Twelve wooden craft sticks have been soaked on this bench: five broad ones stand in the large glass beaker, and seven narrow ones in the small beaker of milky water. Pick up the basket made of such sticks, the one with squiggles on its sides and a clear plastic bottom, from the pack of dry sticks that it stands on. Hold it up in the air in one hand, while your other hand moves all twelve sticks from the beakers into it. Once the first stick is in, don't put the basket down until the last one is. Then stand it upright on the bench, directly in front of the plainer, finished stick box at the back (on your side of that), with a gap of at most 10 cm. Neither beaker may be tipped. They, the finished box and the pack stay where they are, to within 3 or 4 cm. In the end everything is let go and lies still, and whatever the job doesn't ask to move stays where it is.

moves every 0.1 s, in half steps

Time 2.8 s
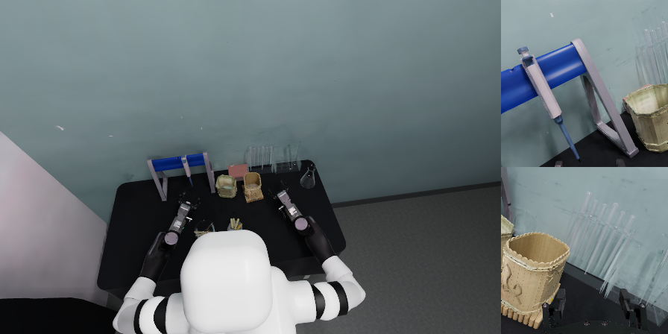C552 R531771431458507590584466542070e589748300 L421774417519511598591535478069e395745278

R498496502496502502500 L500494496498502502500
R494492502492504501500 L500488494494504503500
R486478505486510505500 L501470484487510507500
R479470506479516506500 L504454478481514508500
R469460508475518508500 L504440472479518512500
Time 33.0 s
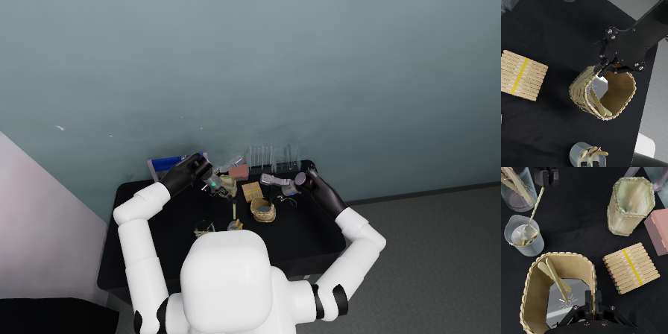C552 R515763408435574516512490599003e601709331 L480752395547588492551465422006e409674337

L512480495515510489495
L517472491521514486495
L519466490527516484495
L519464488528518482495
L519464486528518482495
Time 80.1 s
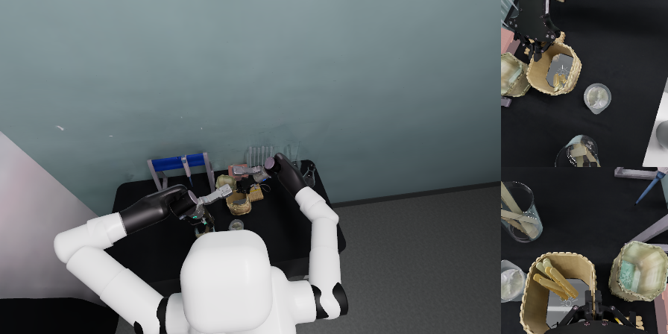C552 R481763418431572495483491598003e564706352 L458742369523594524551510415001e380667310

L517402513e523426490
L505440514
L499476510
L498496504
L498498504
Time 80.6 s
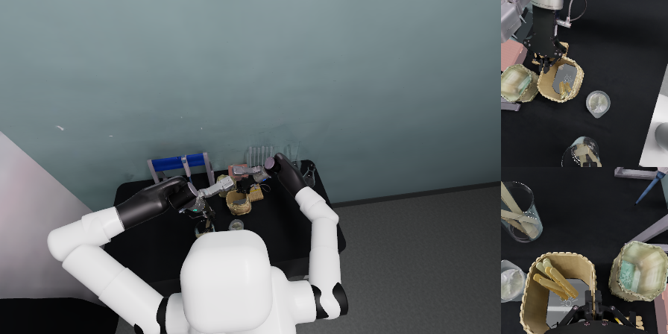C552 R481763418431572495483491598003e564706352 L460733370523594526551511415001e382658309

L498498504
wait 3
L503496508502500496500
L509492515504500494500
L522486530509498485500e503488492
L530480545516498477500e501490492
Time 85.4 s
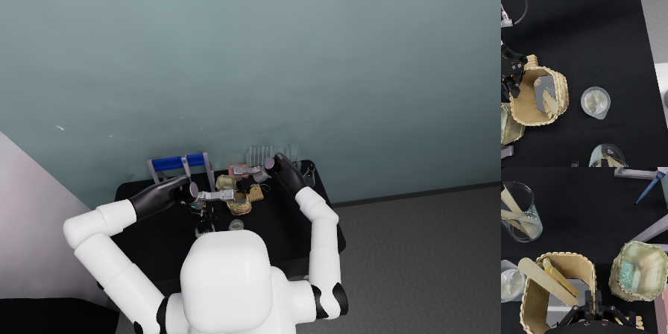C552 R481763418431572495483491598003e564706352 L459751379530594515508513401029e388659317

L480504480495512512500
L478504476495514516500e500500500
L480504478497512514500e496504500
L487504483497508508500
L487504485495508508500
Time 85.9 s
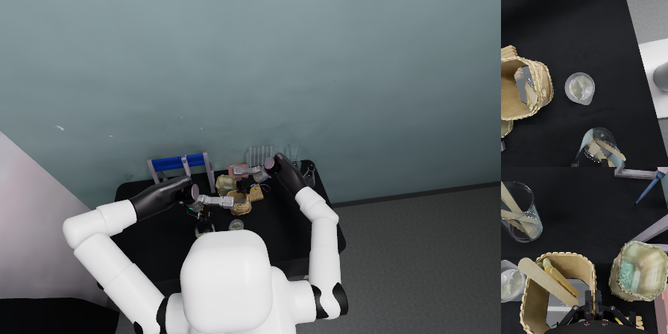C552 R481763418431572495483491598003e564706352 L454752373520598509496510401029e389658316

L489502487497508508500
L489502491500506506500e496506500
L489502489498506506500e494510500
L491502487496504506500
L491502489498504506500
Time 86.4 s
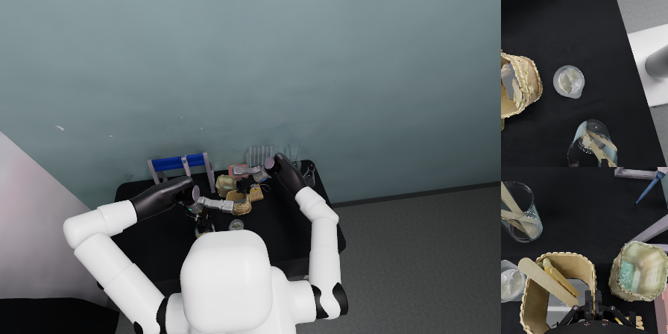C552 R481763418431572495483491598003e564706352 L451753371515599505490507401029e389658317

L494502496
hold
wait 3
L500508500
L502520502
L504546502
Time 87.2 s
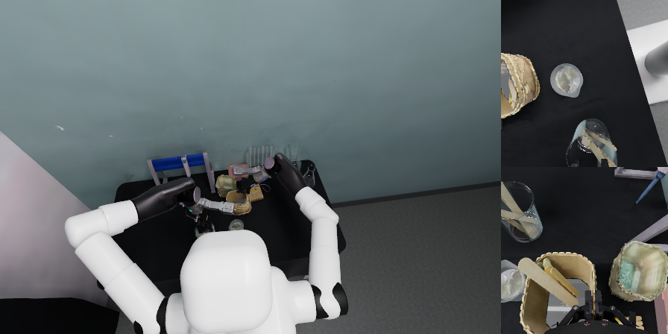C552 R481763418431572495483491598003e564706352 L451755370514599505489507401029e389658317

L508566503
L504550498e499538518
L504546498e497540516
L508552503
L506550498
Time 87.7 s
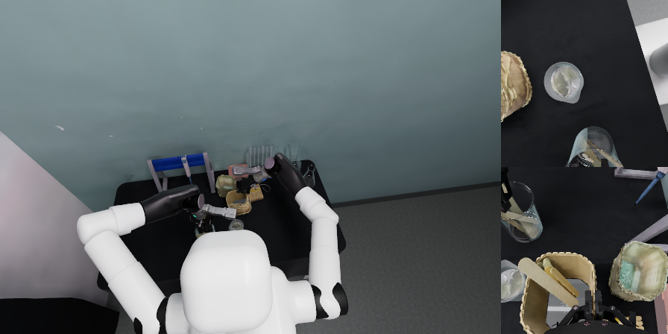C552 R481763418431572495483491598003e564706352 L452768371514599506489507401029e390667322

L506536498
L504518500500500500471
L500506500500500500471
L500500502500500500482
hold
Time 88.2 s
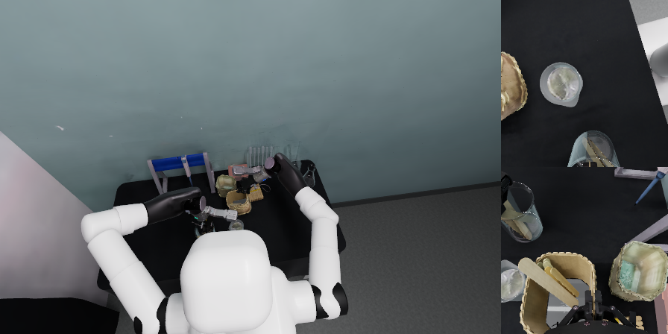C552 R481763418431572495483491598003e564706352 L453772371514599505489507401001e391669324

hold
hold
L504490498
L508482497
L521458494
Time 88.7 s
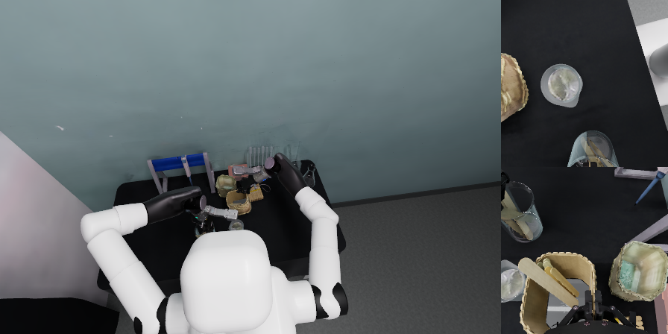C552 R481763418431573495483491598003e564706352 L453770371514599505489507401001e391668324

L529440490
L539418491
L543406489e507468493
L547398492e509466493
L547400490
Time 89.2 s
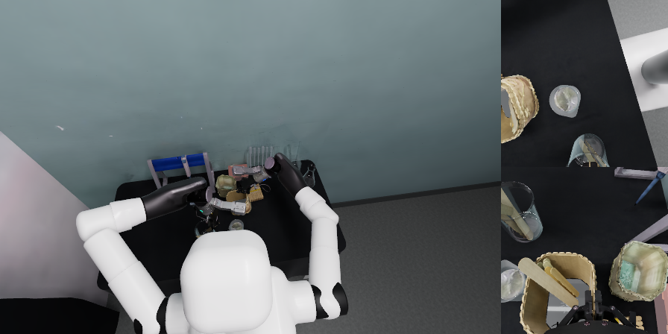C552 R481763418431573495483491598003e564706352 L463749367514599504489506401001e393660322

L537402493
L526406496
L514444503
L506478504
hold
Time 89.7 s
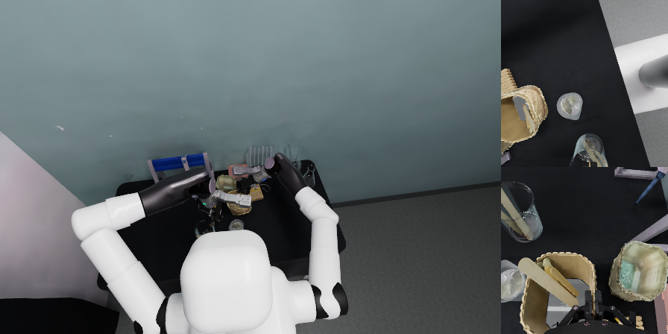C552 R481763418431573495483491598003e564706352 L468735366514599505489507401001e395653320

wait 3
L502494504502498496500
L501488510503498492500
L502474522508494481500
L505464535510490473500
L503460540513488467500
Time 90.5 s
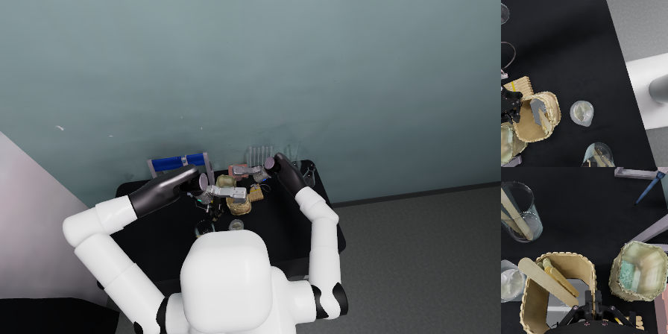C552 R481763418431573495483491598003e564706352 L469730371525596511494512401001e390655317

L503458542513488465500
L501460540513488465500
L503462540515486465500
L507466541513486463500
L511470539513488463500
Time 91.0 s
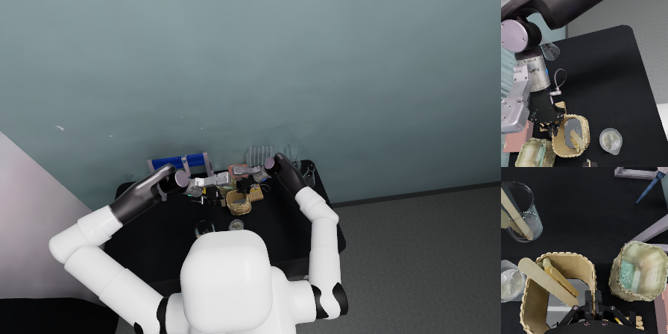C552 R481763418431573495483491598003e564706352 L471718382554579528512525404001e380665310

L526488546513488469500
L542506550510490473500
L535512533505496482500
L518538522501498492500
L512556523
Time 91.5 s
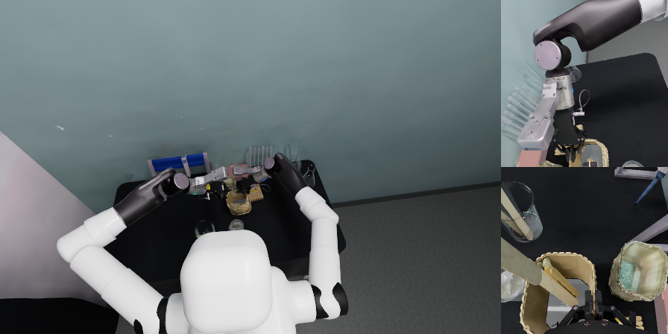C552 R481763418431573495483491598003e564706352 L477719392565567537522529407001e379672312

L510576523
L507554515
L505554512e505532514
L507560519e508538519
L508576519
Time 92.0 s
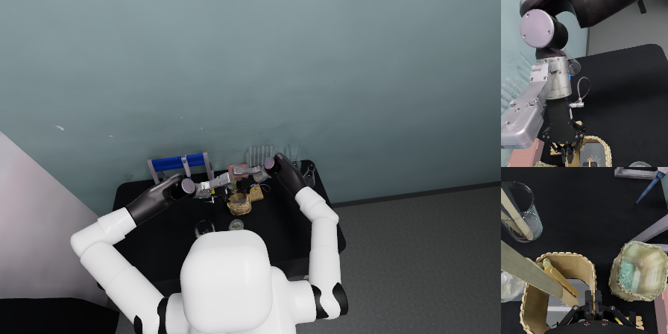C552 R481763418431573495483491598003e564706352 L479736397565567536522529407001e382679317

L507552515
L505554512
L507562519
L503556512
L503540508
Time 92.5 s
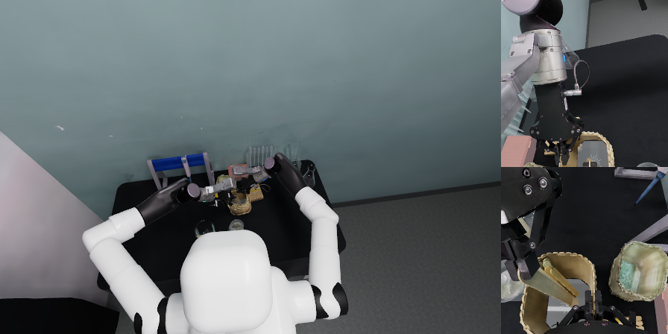C552 R481763418431573495483491598003e564706352 L481748400565567536522528407001e385684321

L503530510
L502522504
L500510502
L500502502500500498517
L500502500500500498517
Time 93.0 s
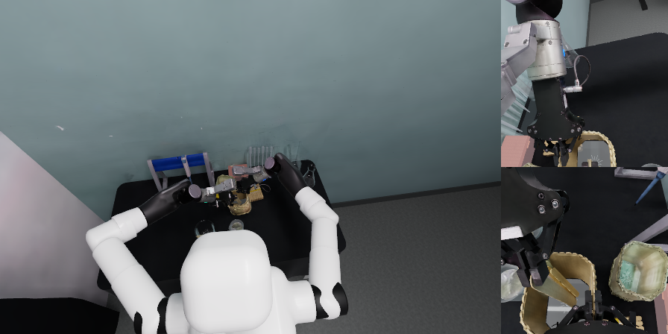C552 R481763418431573495483491598003e564706352 L481752402565567536523528407009e386686323

L500502500500500500513
hold
hold
hold
hold
L496492496
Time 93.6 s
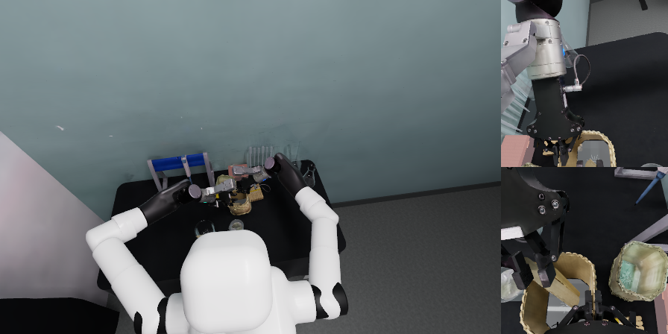C552 R481763418431573495483491598003e564706352 L481752401565567536523528407016e386686322

L491482491
L474470474500498506500
L461464459497496512500
L472470470497498508500
L471490465495496514510
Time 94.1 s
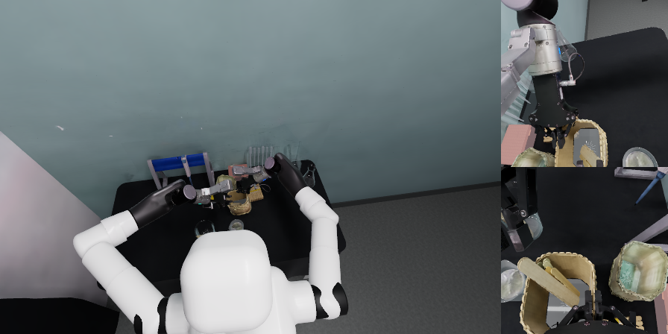C552 R481763418431573495483491598003e564706352 L475746395559572536523528407018e381681317

L460508451492494523510
L468506455494496520507
L467506457494496520500
L460512449492494525500
L466508455494496522500e489496485
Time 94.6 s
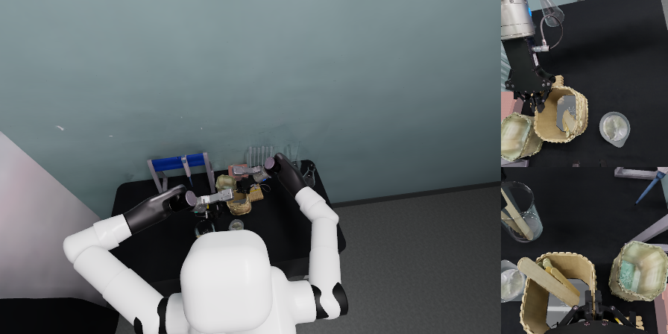C552 R481763418431573495483491598003e564706352 L466749383543584533522526406026e379677313

L466510455494498520500e489498485
L462516447492496521500
L464514449492496519500
L464514451494496520500
L462516453494494520500
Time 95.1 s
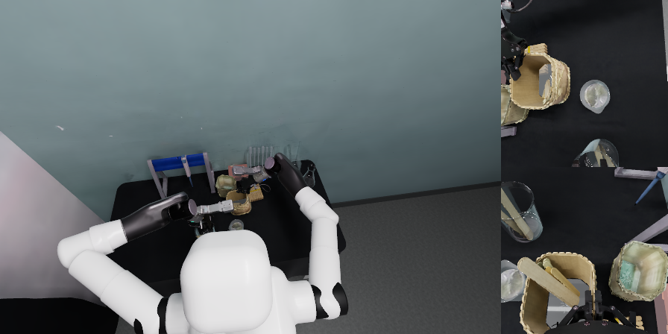C552 R481763418431573495483491598003e564706352 L456753371525592529521524405026e377676309

L468514455495496518500
L477510468495498514500e502476496
L482508474495498510500e504472498
L482504480497498510500
L484504481497498508500
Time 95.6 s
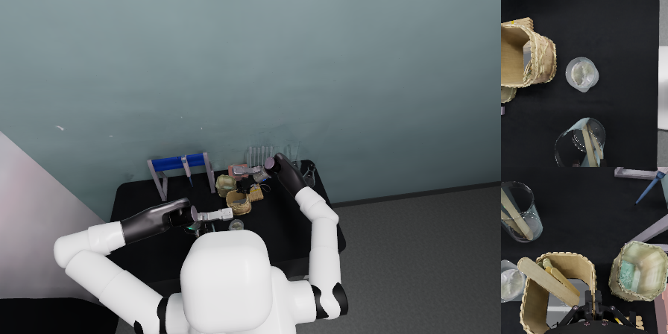C552 R481763418431573495483491598003e564706352 L450756363513596526521522405026e377672308

L489504483498500506500
L489504485500498506500e506478498
L489504487500498506500e508472501
L491502489
L491504489498500504500
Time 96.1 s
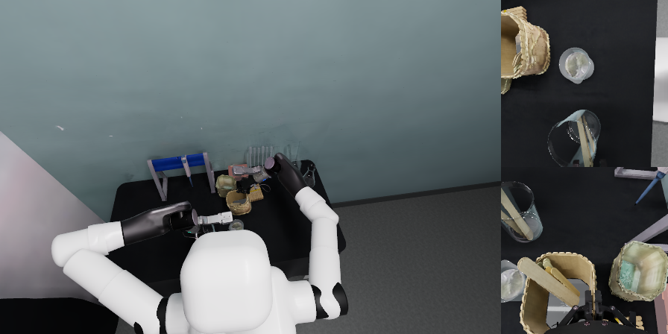C552 R481763418431573495483491598003e564706352 L447757360508597525521522405026e378668308

L493504491e508476503
L496502496e510478503
L498498502
hold
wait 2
L502512502
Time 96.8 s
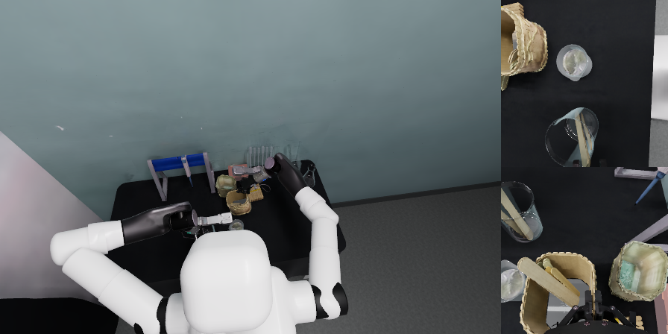C552 R481763418431573495483491598003e564706352 L447758359507597524521522405026e379666308

L503526506
L503550508
L505564512e523510538
L503558508e523504534
L500542506
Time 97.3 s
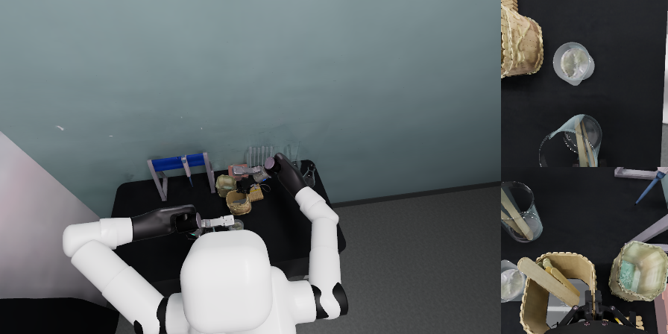C552 R481763418431573495483491598003e564706352 L448769362507597524521522405026e382668314

L500522502500500502474
L500510498500500502474
L500502498498500500485
hold
hold
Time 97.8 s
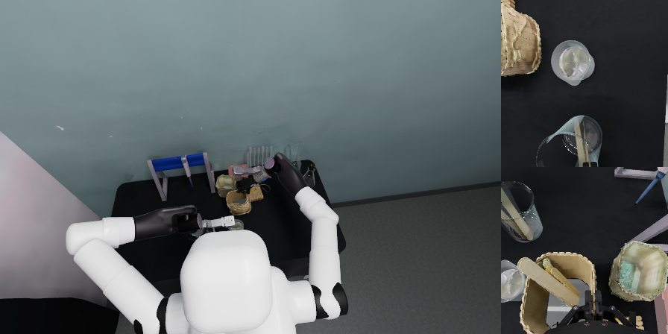C552 R481763418431573495483491598003e564706352 L448770362507597524521522405001e383668315

hold
L498492496
L498482494
L495456492
L495438492
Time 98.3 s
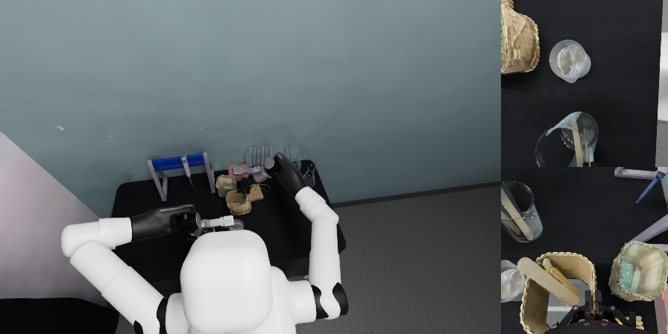C552 R481763418431573495483491598003e564706352 L447765360507597522521521404001e382665312

L493414491
L491400487
L491390489e493440439
L491390491e497440438
L490396495
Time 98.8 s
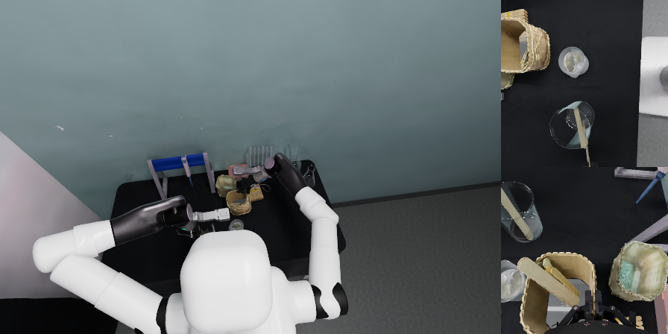C552 R481763418431573495483491598003e564706352 L445742355507597522520520404001e379654300

L492404497
L496442502
L497476508
L498496504
L500498502
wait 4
L505490510502500498500
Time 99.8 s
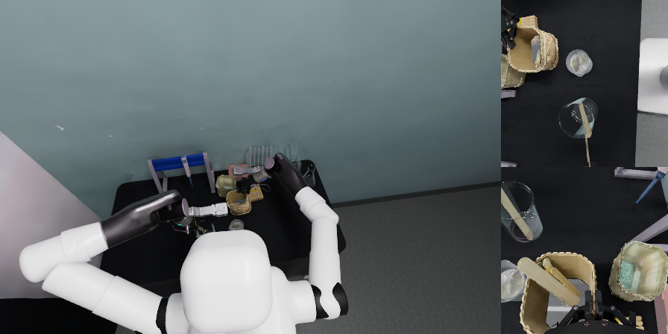C552 R481763418431573495483491598003e564706352 L445732355507597524521522405001e380649295

L510484521502500496500
L524466544503504488500
L535452561505506484500
L542442580508504481500
L547440584508504479500
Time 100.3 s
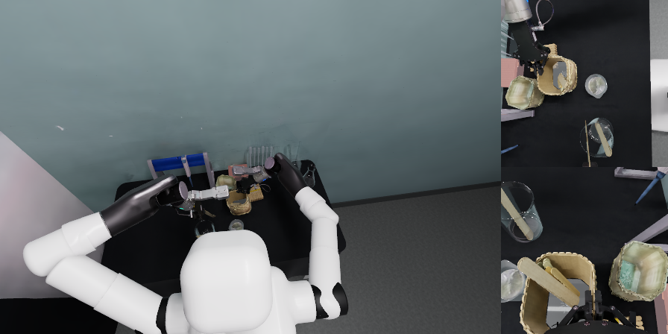C552 R481763418431573495483491598003e564706352 L451723367519594527520523405001e382648297

L540454578508504481500
L535468567505506482500
L533478559503506482500
L530514547503502488500
L525550534
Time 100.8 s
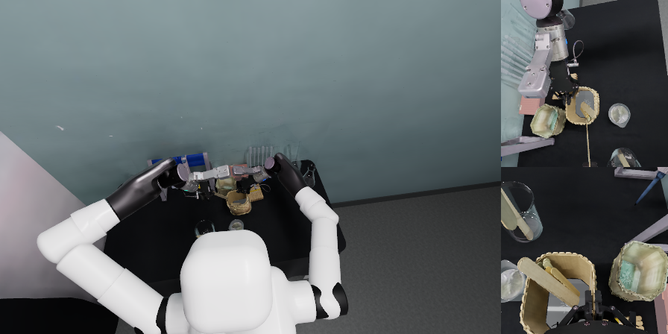C552 R481763418431573495483491598003e564706352 L461717385534588532521526406001e386649306

L526570524
L519548516
L521548514e507528533
L524556522e511534539
L526572520
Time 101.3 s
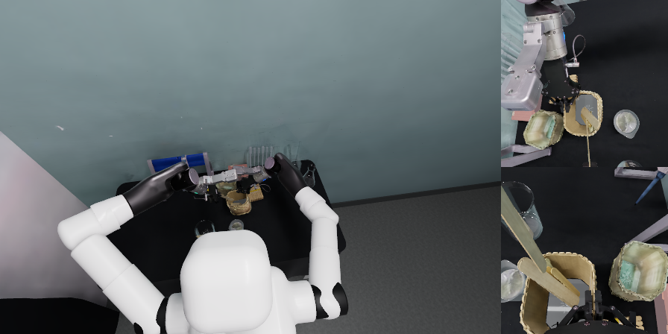C552 R481763418431573495483491598003e564706352 L466730391534589532521526406001e390655315

L519550514
L519548514
L524556522
L528570520
L519550512
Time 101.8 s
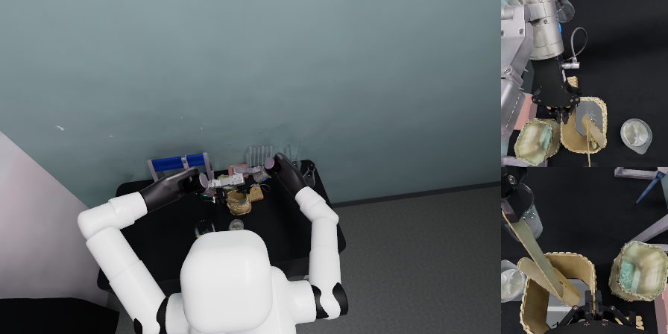C552 R481763418431573495483491598003e564706352 L471744396534589532521526406001e395661324

L517550511
L522558522
L519550512
L511536507e509526517
L511528509e507526515
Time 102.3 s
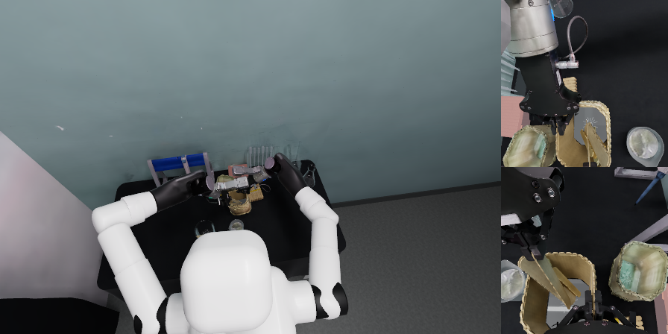C552 R481763418431573495483491598003e564706352 L475754400534589532521526406001e398666329

L510520505
L506508500
L502500500500502500517
L502502498500502500517
L502502498500500500513
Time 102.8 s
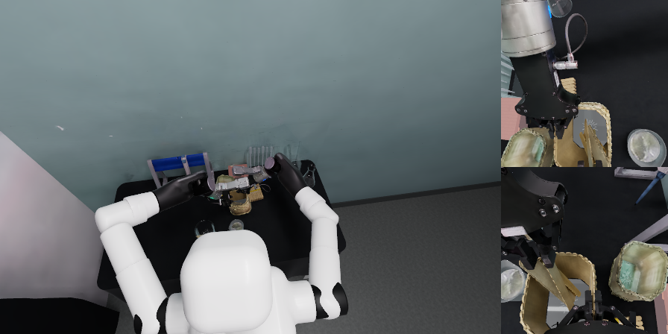C552 R481763418431573495483491598003e564706352 L475755400534589531521525406015e399668330

hold
hold
hold
hold
L496490496
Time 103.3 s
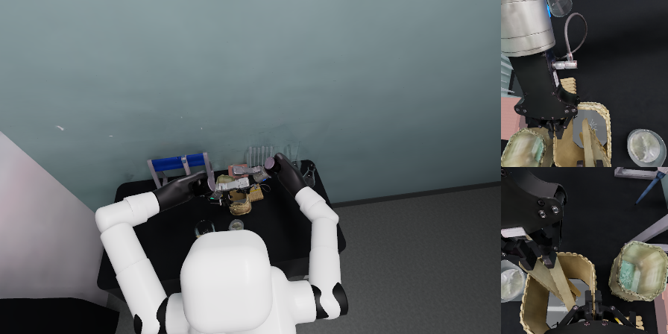C552 R481763418431573495483491598003e564706352 L475755400534589531521525405016e399668330

L491478491
L472466478500508504500
L457462462499514510500
L464474475499510508500
L462492471499516512540
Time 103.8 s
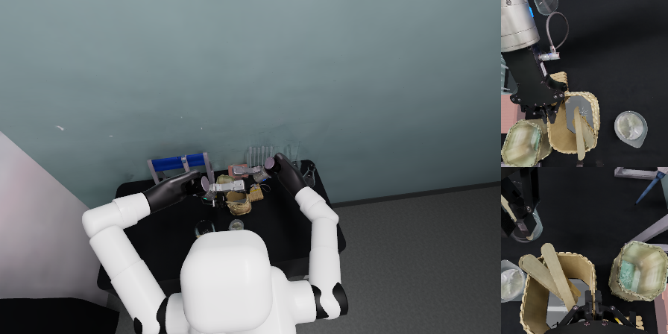C552 R481763418431573495483491598003e564706352 L469750393532591527511525404022e395662325

L451508458497524518540
L462504471497516512540
L462506471499516512521
L453512460497522518509
L463510467497516514500
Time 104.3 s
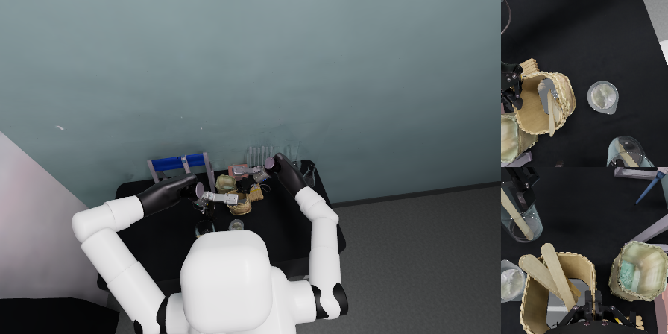C552 R481763418431573495483491598003e564706352 L459752383523595519490521403067e392658320

L460508469499516514500e479504482
L451514456497522516500e474508478
L463512461495518512500
L463512465497516512500
L461512467499516512500
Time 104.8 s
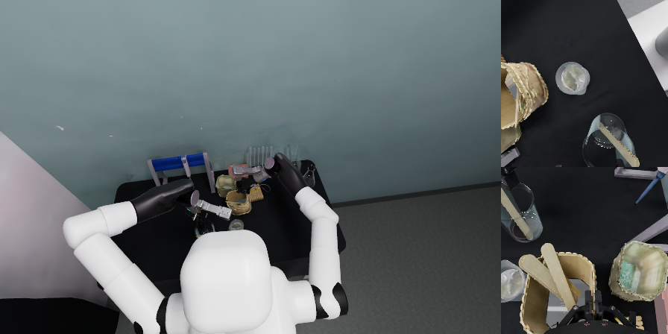C552 R481763418431573495483491598003e564706352 L449756374514598513471517406067e388658316

L461512467497514512500e476514480
L472508476497512510500e475522486
L482508478498508504500
L484508481500508504500
L483506485500506506500
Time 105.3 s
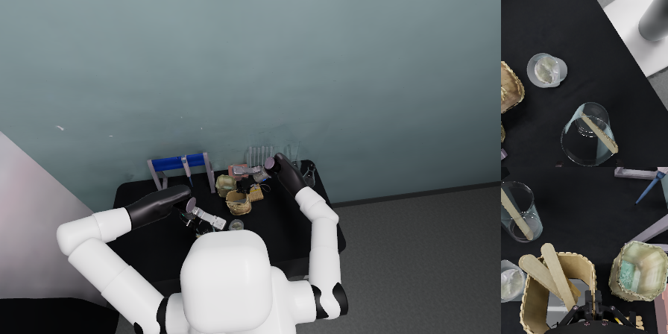C552 R481763418431573495483491598003e564706352 L442758368508599511461513409067e384660313

L487504489500506504500
L487504491500504504500e487518493
L487504491498504504500e485520493
L491504489498504502500
L489504491500504502500
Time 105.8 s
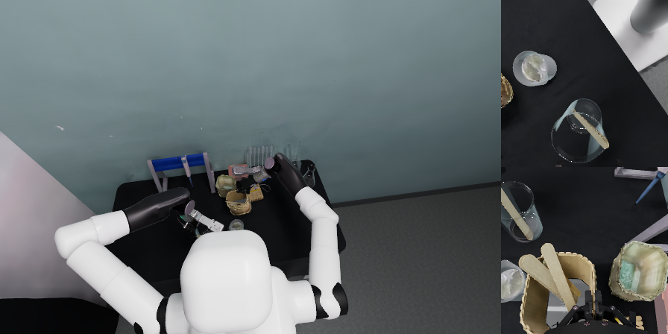C552 R481763418431573495483491598003e564706352 L440759366505599509456511411067e382662312

L493502493
L496500498
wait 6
L500508500
L502518502
L504538504
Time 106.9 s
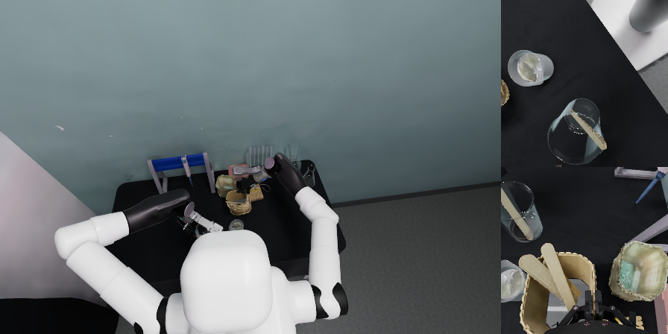C552 R481763418431573495483491598003e564706352 L439761366505599510456511411067e382663312

L503552506500502500500
L502548502e501536518
L502538500e497536512
L502528500
L502522500
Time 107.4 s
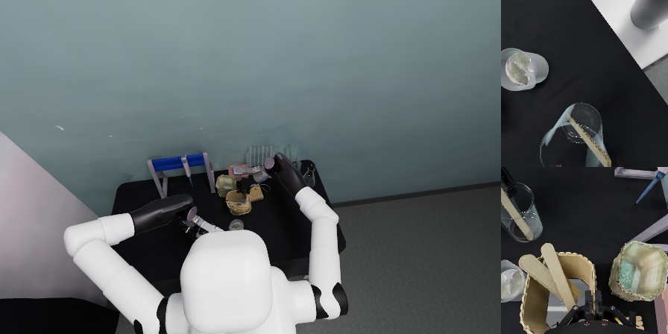C552 R481763418431573495483491598003e564706352 L439771366505599510455511411067e382669315

L502512502
L502506502
L500502502500500500460
L500500502500500500460
L500500502500500500460
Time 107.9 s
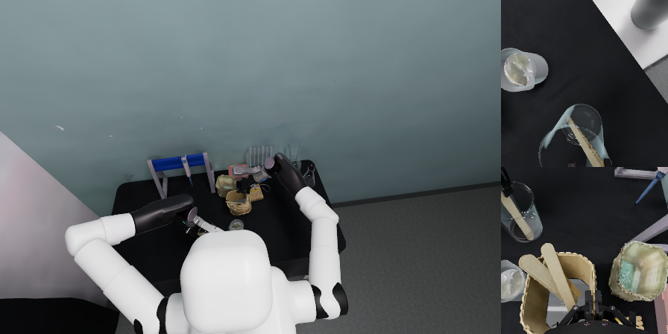C552 R481763418431573495483491598003e564706352 L440772366505599509455511411031e382670315

L500500502500500500464
L500500500500500500475
L500500500500500500491
L500502500500500500495
L500502500500500500495
